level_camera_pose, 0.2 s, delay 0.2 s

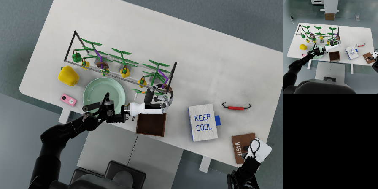R 485 1503 -47, -13 98 13, 71 0 70, 69, tips -27 104 191, -29 190 205, -38 125 157, -59 130 148, -79 136 140. L 98 1303 196, 56 0 83, 83 -1 -56, 41, tips 9 109 197, 11 184 203, 23 127 151, 45 133 146, 66 138 140. Camera 1560, 0 99 13, 100 0 0
R621876238487598513571500570069t500500500i500500500m500500500r500500500l500500500 L525826299556500583583499444041t500500500i500500500m500500500r500500500l500500500

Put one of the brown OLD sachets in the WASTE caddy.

R621876238487598513572500570075i500499500 L527826297556500583583499444026
